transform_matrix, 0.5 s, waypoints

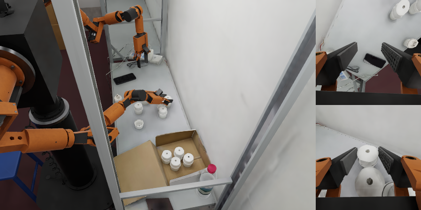R 575 187 60, 70 42 -58, 51 -86 -1, 47. L 459 395 172, 3 -4 -100, -77 -64 0, 54. Camera 331 -744 1008, 13 68 -72, 98 -18 1
right matrix: 0.500 0.506 0.703 0.575 0.287 -0.863 0.417 0.187 0.817 -0.007 -0.576 0.060; gripper: 0.047
left matrix: 0.639 -0.768 0.033 0.459 -0.767 -0.640 -0.044 0.395 0.054 0.003 -0.999 0.172; gripper: 0.054

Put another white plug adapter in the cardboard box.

right matrix: 0.507 0.483 0.714 0.578 0.279 -0.875 0.395 0.180 0.816 -0.001 -0.578 0.103; gripper: 0.030
left matrix: 0.640 -0.767 0.033 0.459 -0.766 -0.641 -0.043 0.396 0.054 0.002 -0.999 0.172; gripper: 0.055
